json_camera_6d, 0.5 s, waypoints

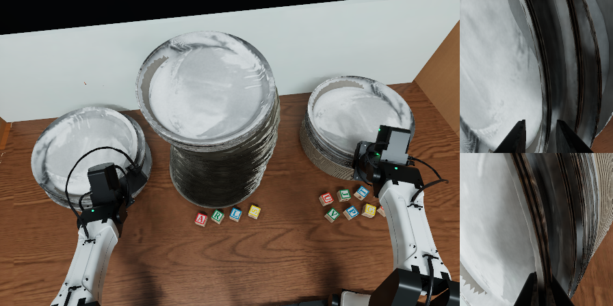R 367 9 807, 14 -17 97, -15 97 19, 7. L -338 98 828, -37 -16 92, 52 78 34, 22. Camera 912, -2 -46 -89
{"right": {"position": [0.367, 0.009, 0.807], "rotation": [0.979, 0.169, -0.110, -0.146, 0.970, 0.194], "gripper": 0.007}, "left": {"position": [-0.338, 0.098, 0.828], "rotation": [0.769, -0.604, 0.207, 0.522, 0.781, 0.342], "gripper": 0.022}}

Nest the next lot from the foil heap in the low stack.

{"right": {"position": [0.360, 0.019, 0.766], "rotation": [0.979, 0.175, -0.106, -0.150, 0.966, 0.212], "gripper": 0.013}, "left": {"position": [-0.342, 0.096, 0.847], "rotation": [0.776, -0.600, 0.195, 0.520, 0.784, 0.339], "gripper": 0.011}}
